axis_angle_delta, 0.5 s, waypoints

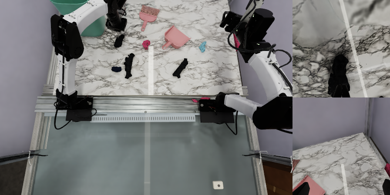R 374 -401 252, 93 -2 -36, -11 -97 -22, 94. L 428 161 76, 18 -5 -98, -27 -96 0, 1. Camera -150 2 812, 23 0 -97, 1 -100 1

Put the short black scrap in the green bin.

right position: 0.0 0.0 0.0; rotation: 0.23 -0.97 -0.05 0.1
left position: -1.8 0.8 -0.8; rotation: 0.18 0.98 0.03 0.1; gripper: 4.1
